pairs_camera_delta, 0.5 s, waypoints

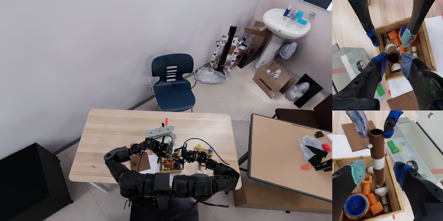R 41 288 1185, -89 2 46, 18 -90 39, 37. L 17 272 1155, 57 43 69, -21 90 -38, 16. Camera 1321, 1 -54 -84

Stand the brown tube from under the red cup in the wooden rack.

R: position x=-8 y=+2 z=+6 rotation rx=+0.2 ry=+0.1 rz=-0.1 grip=-37 | L: position x=+0 y=-1 z=+0 rotation rx=+0.0 ry=+0.4 rz=+0.1 grip=-16
